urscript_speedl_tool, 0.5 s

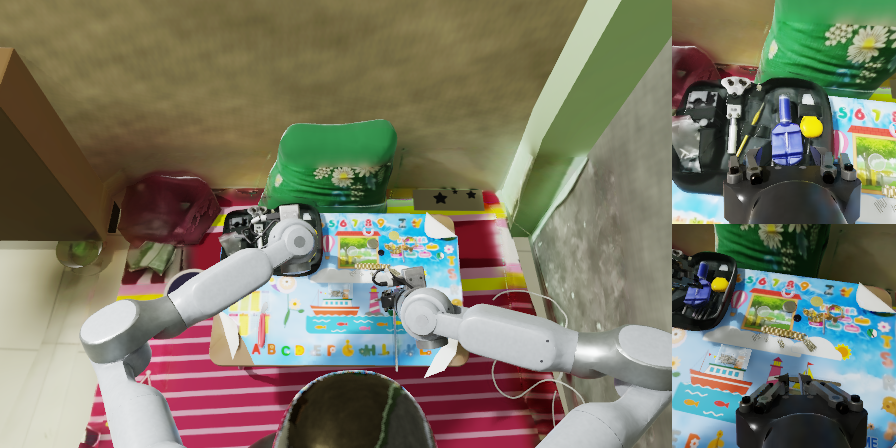R 151 1222 473, -10 87 49, 98 0 20, 13. L -82 1242 605, -6 90 43, 99 0 14, 64. Camera 1304, 2 88 47, 100 -2 0

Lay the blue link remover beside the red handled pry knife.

speedl(in_tool([0.000, 0.001, 0.000, 0.00, 0.00, 0.00]), a=5) # right
rq_move(224) # right
speedl(in_tool([0.003, 0.005, 0.033, 0.01, 0.00, -0.02]), a=5) # left
rq_move(82) # left
